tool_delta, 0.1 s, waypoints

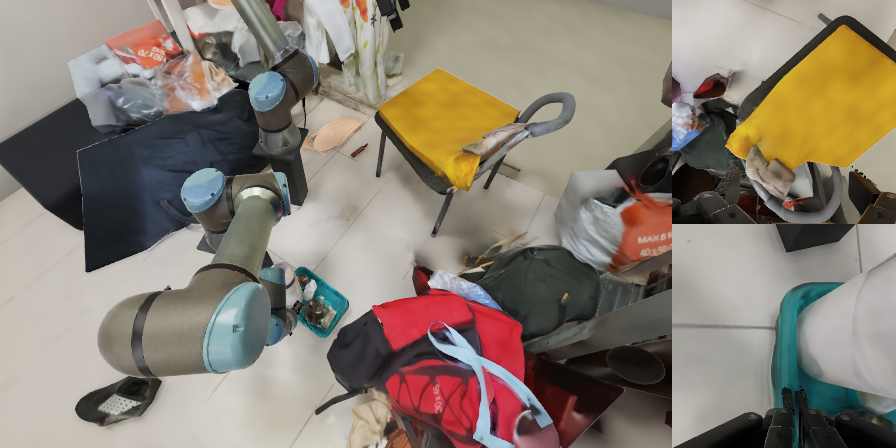R -200 1073 280, 3 93 36, 61 -30 73, 5. L 139 383 797, 46 88 -13, 30 -1 95, 88. Camera 1157, -4 86 52, 100 5 0

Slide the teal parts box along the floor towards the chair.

R500510504499500500496
